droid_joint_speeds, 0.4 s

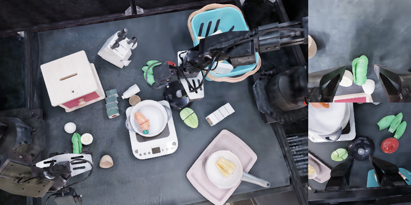R joints -14 4 26 8 52 -18, 66 -110 80, -7 14 -99, 100 1 -7, 44. L joints -36 -2 50 16 52 43, -80 268 28, 28 1 -96, 1 100 1, 58. Camera -124 20 702, 24 -5 -97, -17 -99 1

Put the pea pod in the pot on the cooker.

[0.00, 0.00, 0.00, 0.00, 0.00, 0.00, 0.26, 0.00, 0.04, 0.01, 0.01, -0.05, -0.02, 0.01]
